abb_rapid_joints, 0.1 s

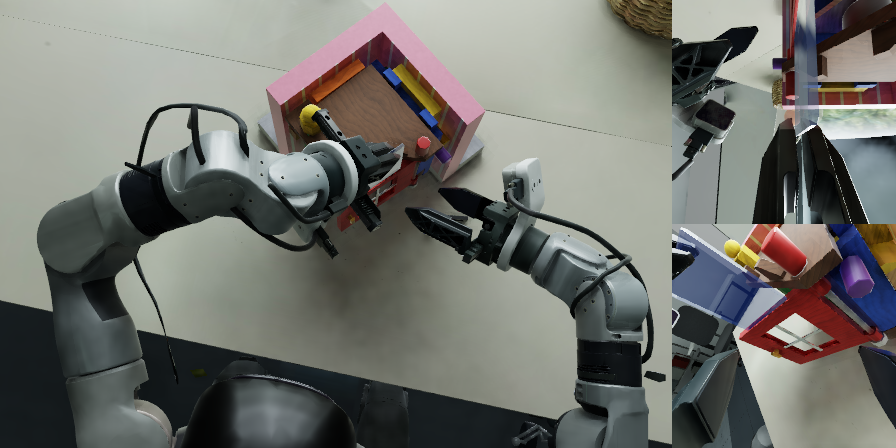R joints -41 -59 18 11 90 57 35, 322 -91 159, 35 90 -27, 55 -43 -72, 82. L joints -104 46 -59 4 53 -57 -39, 338 -33 241, 55 -50 -66, 68 73 1, 4. Camera 77 -32 936, 25 5 -97, 20 -98 0
T_ROB_R: MoveAbsJ [-41.1,-58.9,18.0,11.2,89.8,56.7,35.1], vmax, fine, tool0;
T_ROB_R: g_MoveTo 82.3;
T_ROB_L: MoveAbsJ [-103.6,45.5,-59.2,4.3,52.8,-57.4,-39.3], vmax, fine, tool0;
T_ROB_L: g_MoveTo 3.9;

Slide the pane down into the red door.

T_ROB_R: g_MoveTo 82.9;
T_ROB_L: MoveAbsJ [-100.9,45.8,-59.3,1.6,54.7,-55.4,-39.3], vmax, fine, tool0;
T_ROB_L: g_MoveTo 0.0;
